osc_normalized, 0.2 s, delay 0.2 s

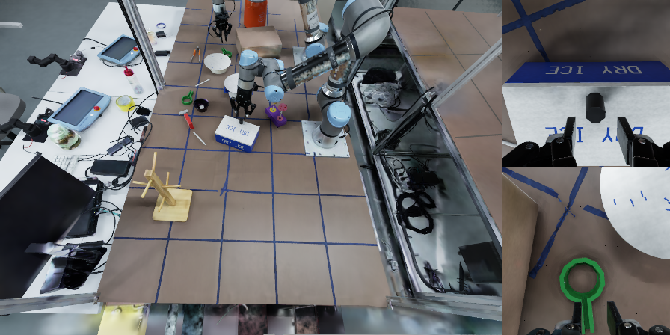R 641 -358 115, -9 9 -99, 91 42 -4, 26. L 489 344 133, 9 23 -97, -94 34 0, 42. Camera 467 1124 1014, -4 -47 -88, -100 -2 5

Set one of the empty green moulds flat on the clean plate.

[-0.001, -0.078, -0.118, -0.037, -0.037, 0.043, 0.41, 0.000, 0.000, 0.000, 0.000, 0.000, 0.000, 0.04]
